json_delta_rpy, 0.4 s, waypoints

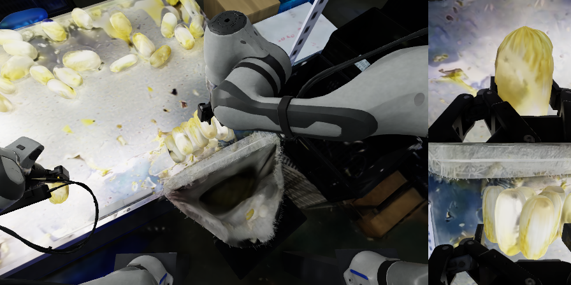R 477 109 216, 1 0 -100, -44 90 -1, 88. L 290 644 117, 0 0 -100, -35 94 0, 55. Camera 132 140 830, 38 -1 -92, -2 -100 0

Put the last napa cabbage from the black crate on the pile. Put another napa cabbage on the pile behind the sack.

{"right": {"position": {"x": -45.2, "y": -81.9, "z": 7.8}, "rotation": {"roll": 0.3, "pitch": 0.0, "yaw": 0.0}}, "left": {"position": {"x": 26.9, "y": -61.3, "z": 13.5}, "rotation": {"roll": 0.0, "pitch": 0.0, "yaw": -25.2}, "grip": 0.17}}
